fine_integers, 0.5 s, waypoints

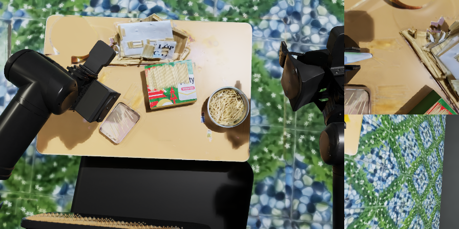R 457 -330 220, 80 13 -58, 15 -99 0, 105. L 329 185 50, 11 -7 -99, -54 -84 0, 20. Camera 190 -36 1012, 10 1 -100, 4 -100 0
45737,-32967,22001,-27228,-2068,-13997,10460,32933,18467,4982,29726,-8772,1928,2028

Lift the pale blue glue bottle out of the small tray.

45729,-32978,22001,-27228,-2070,-13996,10460,32909,18481,2068,29644,-8764,2099,3254
